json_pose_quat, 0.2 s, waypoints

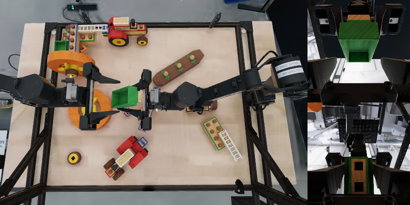R -54 76 263, 0 98 19, -100 0 -3, 52. L -56 84 312, -1 -100 8, 100 0 4, 79. Camera -172 -22 805, 20 0 -98, -1 -100 0
{"right": {"position": [-0.054, 0.076, 0.263], "rotation": [0.551, -0.458, 0.445, 0.538], "gripper": 0.052}, "left": {"position": [-0.056, 0.084, 0.312], "rotation": [0.526, 0.492, 0.470, -0.511], "gripper": 0.079}}

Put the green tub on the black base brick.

{"right": {"position": [-0.053, 0.076, 0.264], "rotation": [0.550, -0.458, 0.445, 0.538], "gripper": 0.011}, "left": {"position": [-0.056, 0.072, 0.313], "rotation": [0.526, 0.492, 0.468, -0.511], "gripper": 0.080}}
